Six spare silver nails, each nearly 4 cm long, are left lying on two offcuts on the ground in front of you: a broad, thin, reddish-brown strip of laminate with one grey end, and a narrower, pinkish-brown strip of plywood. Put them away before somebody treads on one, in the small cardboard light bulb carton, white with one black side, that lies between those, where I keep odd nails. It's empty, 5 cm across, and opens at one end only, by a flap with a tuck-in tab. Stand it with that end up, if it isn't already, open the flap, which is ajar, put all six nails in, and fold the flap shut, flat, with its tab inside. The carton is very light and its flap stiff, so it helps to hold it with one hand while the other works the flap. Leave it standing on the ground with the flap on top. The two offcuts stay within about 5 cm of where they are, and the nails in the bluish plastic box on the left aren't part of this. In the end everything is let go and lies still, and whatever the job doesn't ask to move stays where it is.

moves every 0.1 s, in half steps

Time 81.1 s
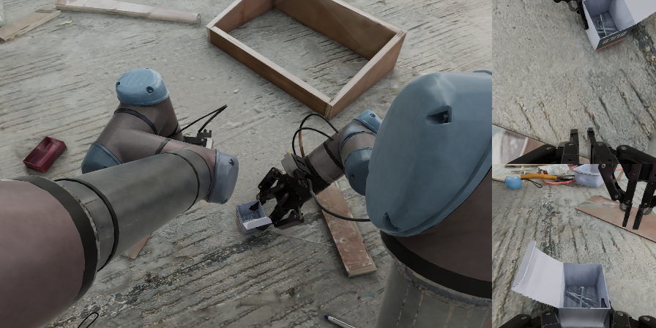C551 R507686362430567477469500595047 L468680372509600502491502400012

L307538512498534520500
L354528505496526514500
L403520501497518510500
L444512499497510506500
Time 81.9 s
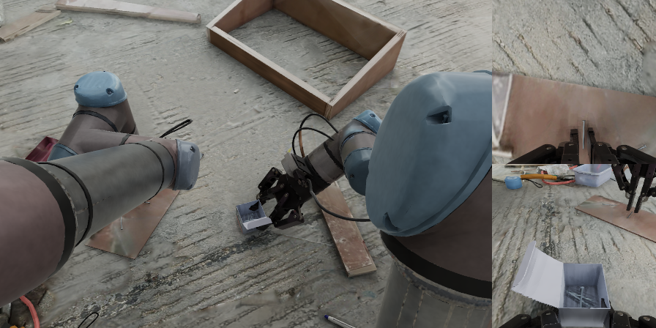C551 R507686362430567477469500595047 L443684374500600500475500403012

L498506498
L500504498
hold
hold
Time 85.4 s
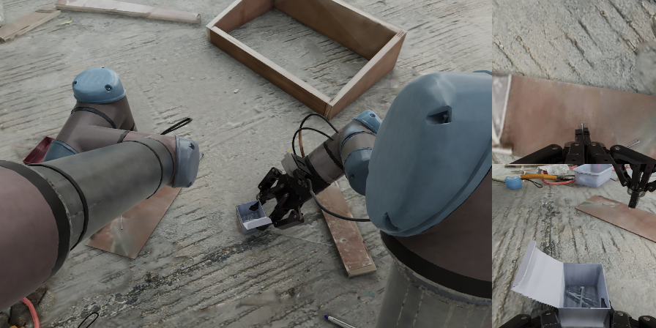C551 R507686362430567477469500595047 L442682373499600500474500403002

L500496502
hold
hold
L538496500500510496498
L633486496504532486498
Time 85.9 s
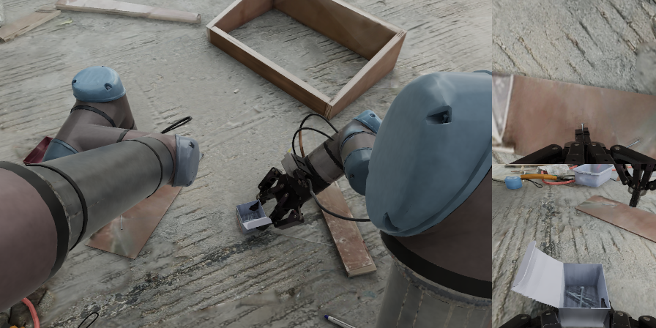C551 R507686362430567477469500595047 L444681374500600500473500404002

L754470478505560474498
L736472476505556476498
L804460445506572468498
L731470451505556476498
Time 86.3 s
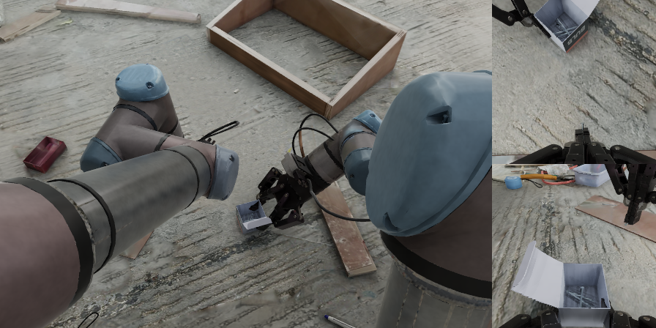C551 R507686362430567477469500595047 L472677371510599501451506413002

L756464426503564472498
L722468424503556476498
L668476437502542482498
L610484455501528488498
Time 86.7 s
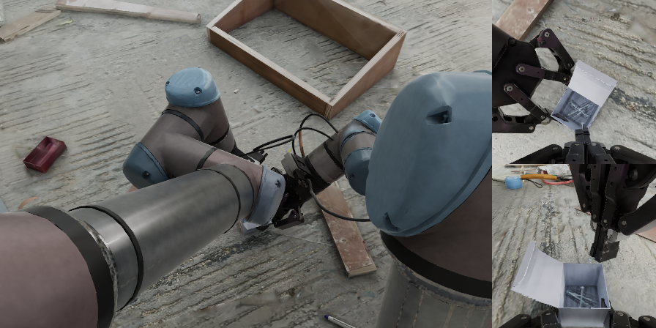C551 R507686362430567477469500595047 L499673364520598499434513426002

L560492473501516494498
L530498485500508496498
L513500491
L507502495
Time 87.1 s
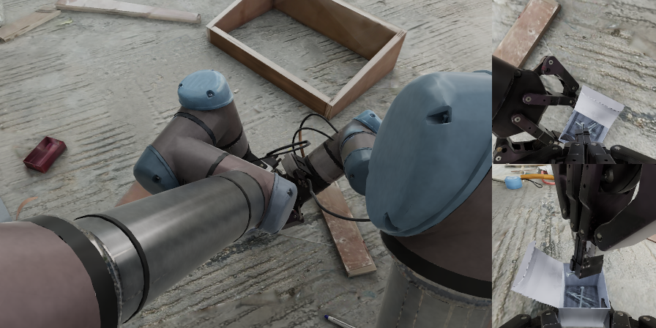C551 R507686362430567477469500595047 L504672361522597499431515429002

L502502496
hold
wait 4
L498512502
L500524502
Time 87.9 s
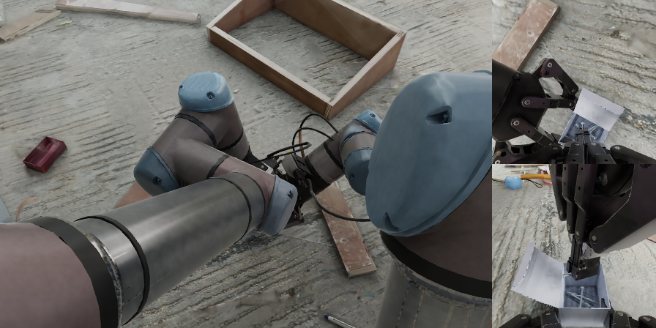C551 R507686362430567477469500595047 L505673361523597499430515430002

L500536502
L502544500
L502544500
L502542500
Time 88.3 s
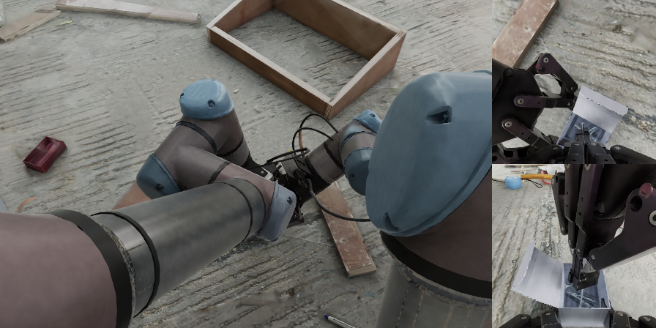C551 R507686362430567477469500595047 L505676361523597499431515430002

L502538500
L502528500500500502514
L502518498500500502506
L500510498500500500506
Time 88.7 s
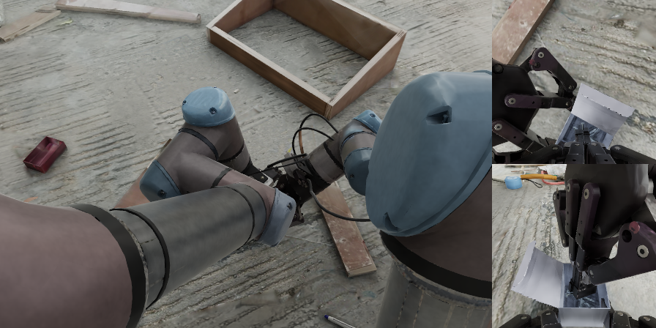C551 R507686362430567477469500595047 L505680361522597499431515430008

L500506498498500500506
L500504500498500500493
hold
hold
